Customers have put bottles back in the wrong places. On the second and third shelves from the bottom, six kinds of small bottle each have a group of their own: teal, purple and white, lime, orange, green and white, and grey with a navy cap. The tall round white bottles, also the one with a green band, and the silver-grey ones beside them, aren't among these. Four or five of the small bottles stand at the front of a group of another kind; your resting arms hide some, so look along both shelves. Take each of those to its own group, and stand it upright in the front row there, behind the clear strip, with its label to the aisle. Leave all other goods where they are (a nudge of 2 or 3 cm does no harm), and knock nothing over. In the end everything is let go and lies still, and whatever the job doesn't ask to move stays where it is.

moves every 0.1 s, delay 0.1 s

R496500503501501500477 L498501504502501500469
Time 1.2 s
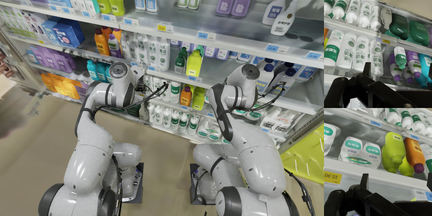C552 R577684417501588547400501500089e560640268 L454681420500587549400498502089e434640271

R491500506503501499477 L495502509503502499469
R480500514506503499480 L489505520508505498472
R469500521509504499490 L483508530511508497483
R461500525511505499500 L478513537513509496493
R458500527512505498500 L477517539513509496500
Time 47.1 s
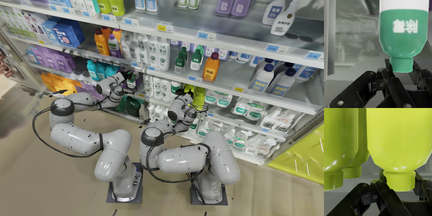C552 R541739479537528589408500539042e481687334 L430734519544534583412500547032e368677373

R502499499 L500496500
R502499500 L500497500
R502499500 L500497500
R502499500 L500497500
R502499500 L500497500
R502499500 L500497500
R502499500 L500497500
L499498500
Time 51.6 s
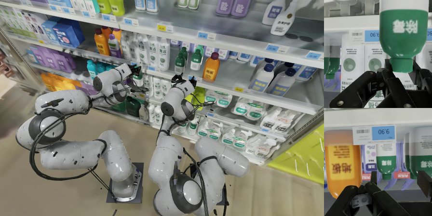C552 R533675448537524590408496539066e506663279 L457680472545538581413499549032e388629327

R499471501497499497500 L507463500504498497490
R502464501497499496500 L509460499504498497490
R500472501497498496500 L506463500504498497490
R503472500497498497500 L507462500504498497490
R506472499496498497500 L508461499504498497490
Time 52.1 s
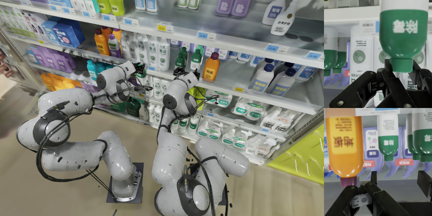C552 R535661447537523590408496539066e509660278 L463674470545538581413499549032e394625324

R510468498496499497500e507490500 L511458498504498496490
R505476500496498497500e505492501 L506460500505498496490
R508477499497498497500 L510458499505498496490
R511477498497498497500 L515455497505498496490
R510482499497498498500 L512456498505498497490
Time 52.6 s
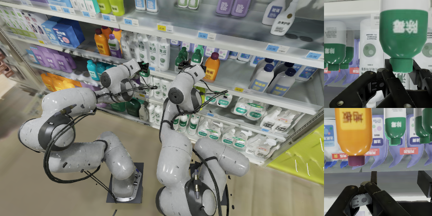C552 R541648445537523590408497539066e512658276 L470670467545539581413499549032e399622321

R514482496497498498500 L518455496505498497490
R518482495497498498500 L522453495505498497490
R523481494497498498500 L526451494505498496490
R529483492497498497500 L531450493505498496490
R532487491497498497500 L533451493506498496490
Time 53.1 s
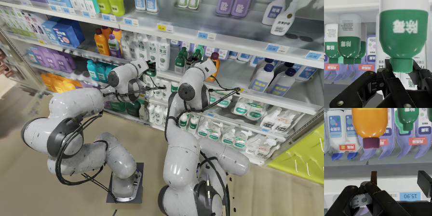C552 R551638441537522590408497539066e515655275 L481665463544539580413499549032e408619317

R534490491497498497500 L534451493506498496490
R536496490497497497500 L535454493506498496490
R536499489497497496500 L536455493506498496490
R536500489497497496500 L536457493506499496490
R536502489498497496500 L537459493506499496490
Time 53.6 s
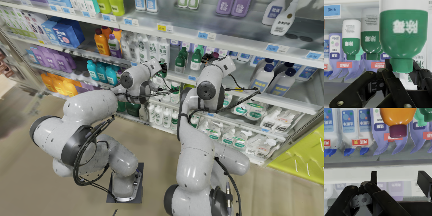C552 R567632435537523590408496539066e521652272 L497662457544540580413500549032e420617313

R537503489499497496500 L537461492506498496490
R538503489500497495500 L538462492507498496490
R538504489500497495500 L539463492507498496490
R538505489500498495500 L540463493508499496490
R537504489500498495500 L540463494508499495490
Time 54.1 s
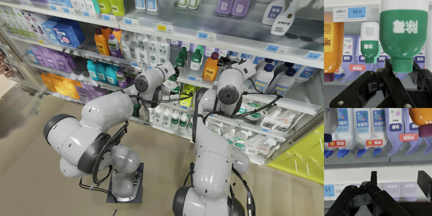C552 R585633429536525590407496538066e529651269 L514664450544542580413500549032e432616310

R538504489501498495500 L541457497508499495490
R538503489501498495500 L542451501509498495490
R538503489501498495500 L544445503509498495490
R538502489501498495500 L538443506509499495490
R539501489501498494500 L532442507508499496490
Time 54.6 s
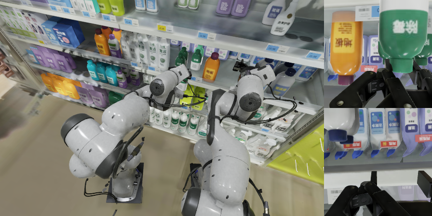C552 R602635423535525590407496537066e536650266 L529664447544541580412500548032e445616308

R539500490501498494500 L526443508507499496490
R539500490501498494500 L516447507507499496490
R540500490501498495500 L509450506507499496490
R540498490501499495500 L504454504508500496490
R541495490501499495500 L502456503508500496490
